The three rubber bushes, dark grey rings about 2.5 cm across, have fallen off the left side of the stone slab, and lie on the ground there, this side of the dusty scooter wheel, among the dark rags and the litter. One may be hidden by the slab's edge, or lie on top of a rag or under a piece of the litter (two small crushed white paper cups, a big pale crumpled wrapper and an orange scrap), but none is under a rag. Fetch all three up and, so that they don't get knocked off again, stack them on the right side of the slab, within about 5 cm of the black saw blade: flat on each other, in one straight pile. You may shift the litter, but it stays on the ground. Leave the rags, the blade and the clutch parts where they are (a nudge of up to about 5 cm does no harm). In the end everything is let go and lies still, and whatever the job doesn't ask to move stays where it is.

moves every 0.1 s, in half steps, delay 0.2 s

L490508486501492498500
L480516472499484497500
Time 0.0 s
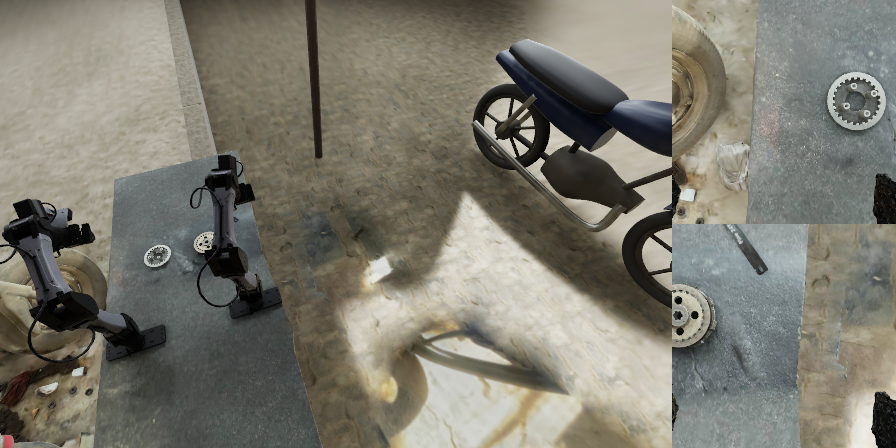C554 R406738450482590541593501537094 L281734404482588544593501536094

L465532445501468498500
L452534424504454501500
L441542402505440503500
L430548392507432504500
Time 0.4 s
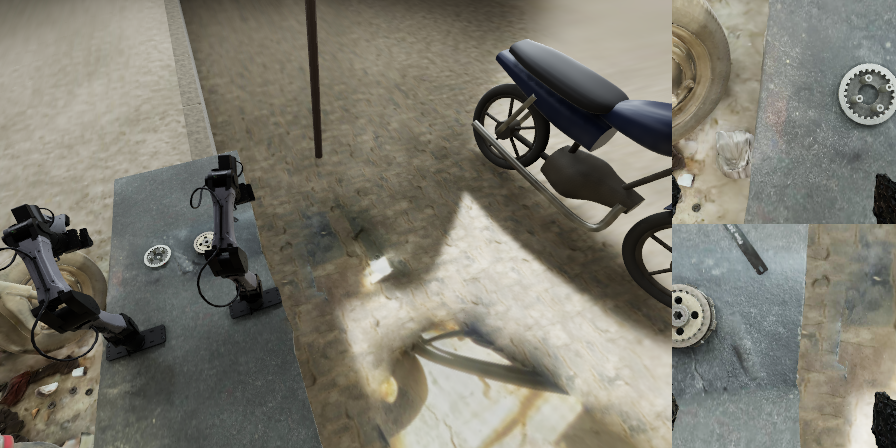C554 R406738450482590541593501537094 L276741397480590538588499548094

L423562385506430506500
L421568384503430507500
L425570386502434508500
L426568387502438511500
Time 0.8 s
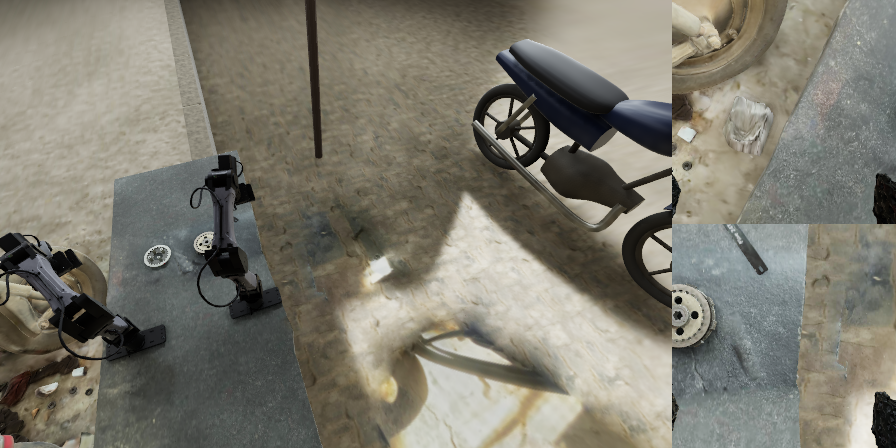C554 R406738450482590541593501537094 L266753377470591528564497577094

L429572387501440513500
L430574385501444513500
L432576386498448513500
L432578386498450513500
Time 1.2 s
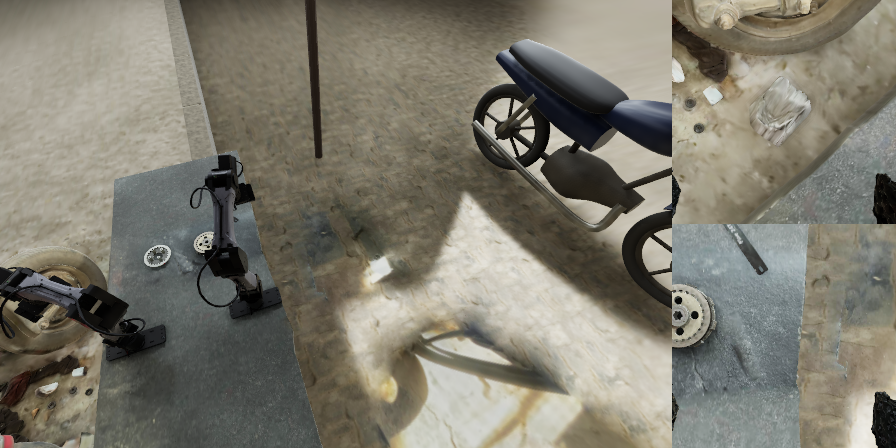C554 R406738450482590541593501537094 L258768357464592515533497594094

L432582389497456512500
L435588386496458509500
L441578398495466511500
L445566410494472513500
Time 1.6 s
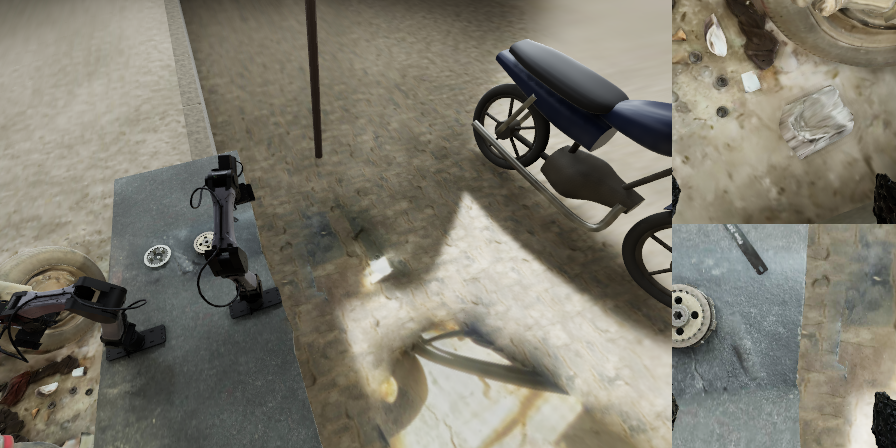C554 R406738450482590541593501537094 L251784338462593504504497600094

L454544433494482513500
L461528447494486513500
L472512467493494510500
L482504480494498508500
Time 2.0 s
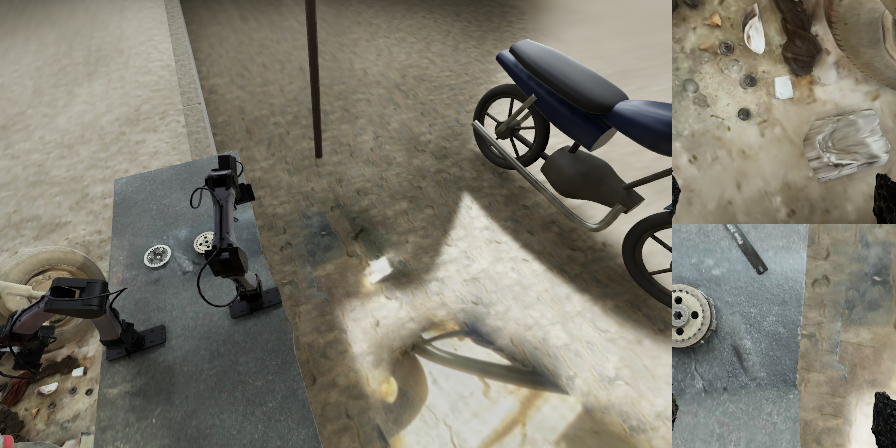C554 R406738450482590541593501537094 L245795326460592498489497599094

L491502489495500504500
L497502491
L500504493
L500504493
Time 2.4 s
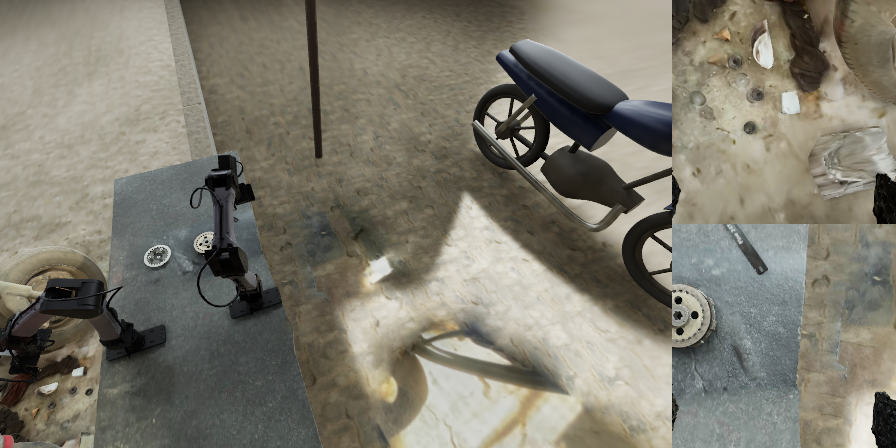C554 R406738450482590541593501537094 L244794325458591497488498599094

L500504493
L502504494
L502504497
hold
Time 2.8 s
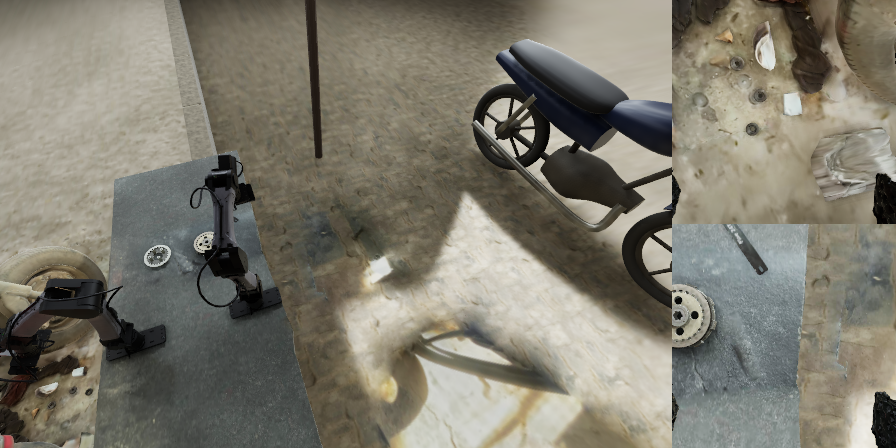C554 R406738450482590541593501537094 L243795325458591496488499599094

hold
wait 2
L495518497500502500500
L490536491500504500500
L481570482501510503487
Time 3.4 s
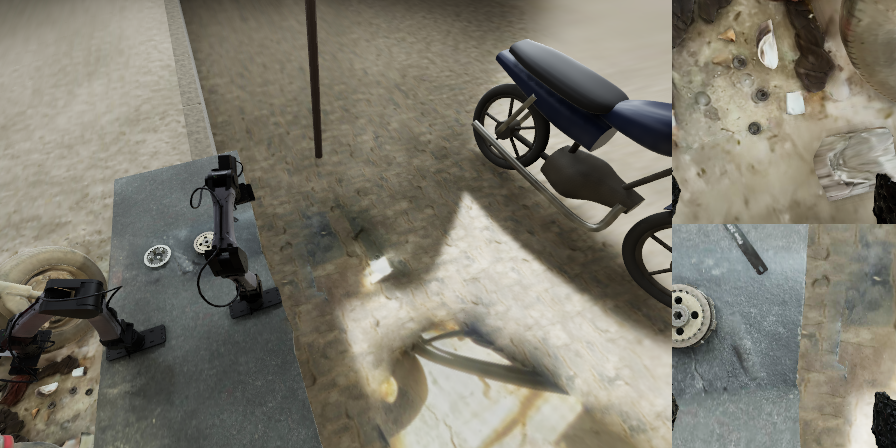C554 R406738450482590541593501537094 L243795324458591496488499599094

L470592477501514506487
L456616475500520510483
L441626477502524516489
L434632480501526520487
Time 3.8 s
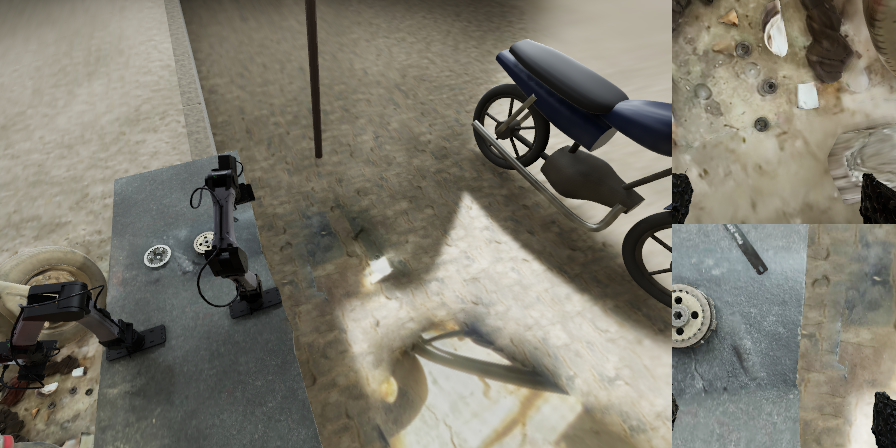C554 R406738450482590541593501537094 L243816319465593496492501600074

L430630479500526524492
L431628485501524527491
L430626486501520527495
L425606486500516529500
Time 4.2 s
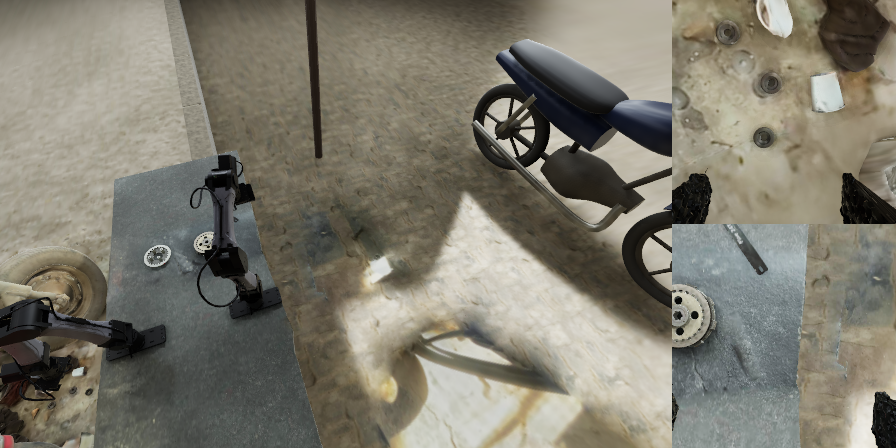C554 R406738450482590541593501537094 L242841317466594501500499600061

L427590487500512529500
L438558492499510526500
L451542498502508523500
L462516503503506517500
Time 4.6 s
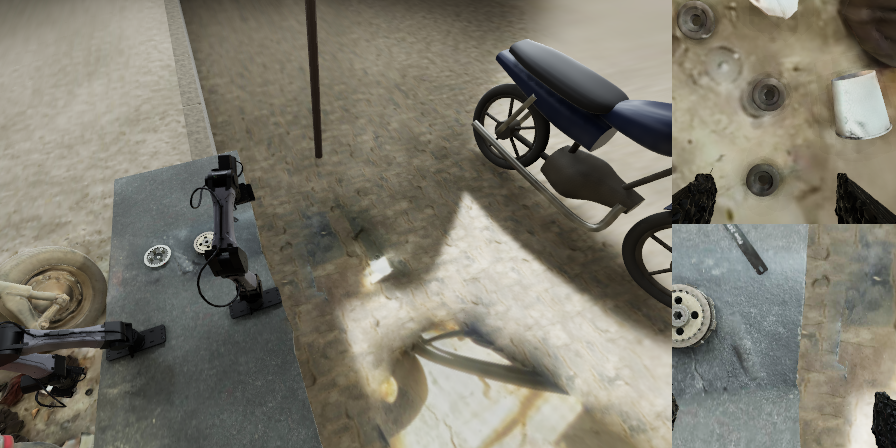C554 R406738450482590541593501537094 L237861314461592501504501600059

L468502505505506513500
L474494506507504512500
L479494510506504509500
L483496510507504507500
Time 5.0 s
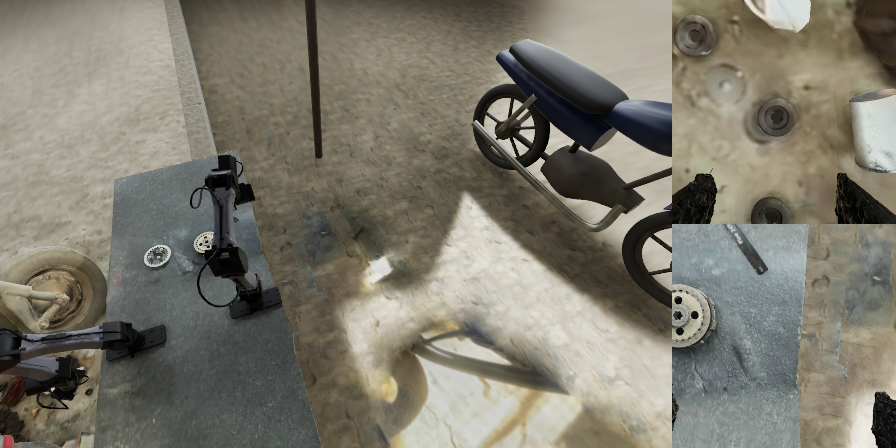C554 R406738450482590541593501537094 L235863313458591500505502600059

L487498513508504506500
L488500511507504504500
L492500509505504503500
L498502506
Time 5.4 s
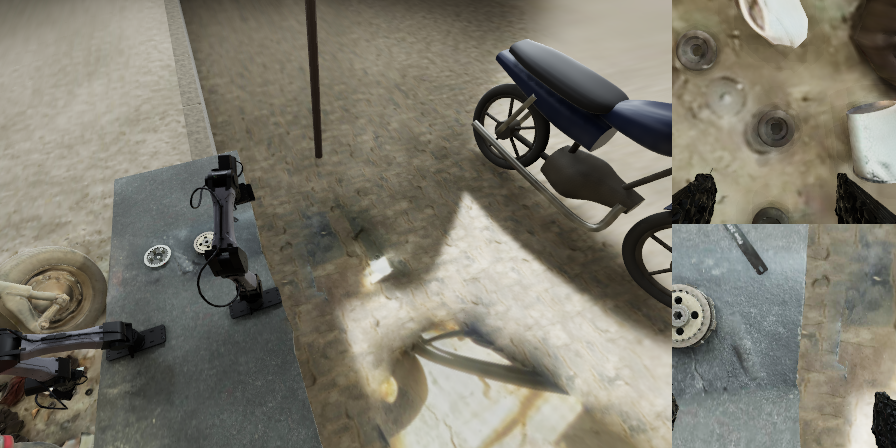C554 R406738450482590541593501537094 L233862314455589502506501600059

L501502506
hold
hold
hold
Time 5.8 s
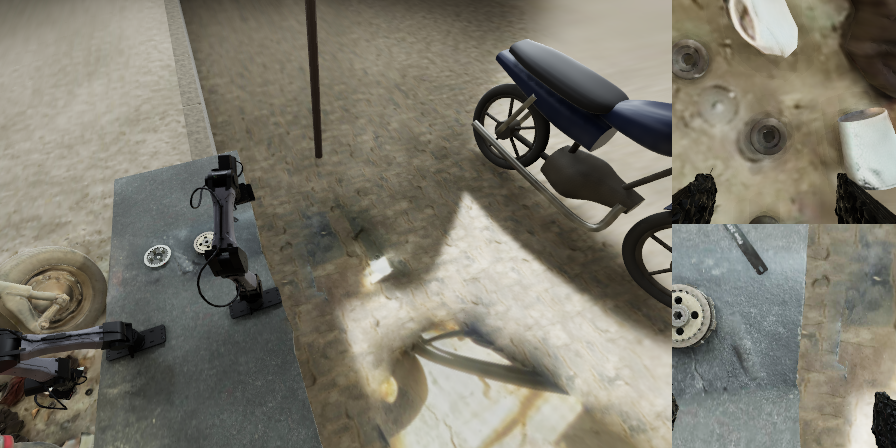C554 R406738450482590541593501537094 L233863315455589504507499600059

L477508494499500502500
L455514491497500505500
L451534491
L465550498
L486552507
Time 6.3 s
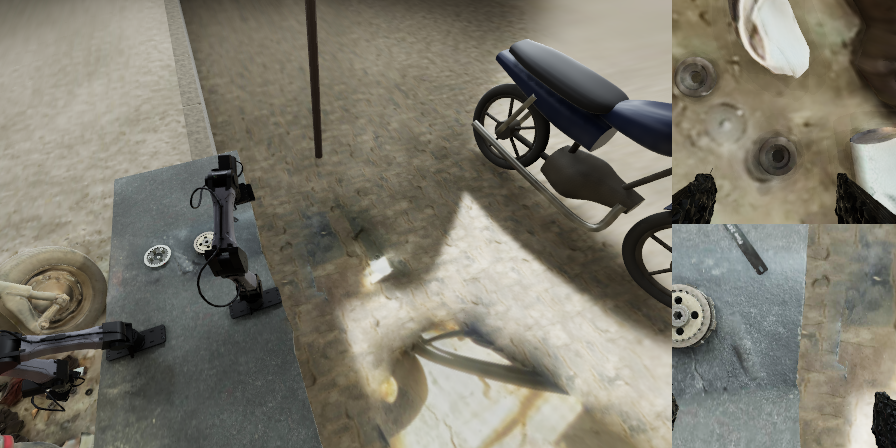C554 R406738450482590541593501537094 L227865312452587503507501600059

L497546508501498496500
L508532503501496496500
L511528498501494496500
L509518497501494496500
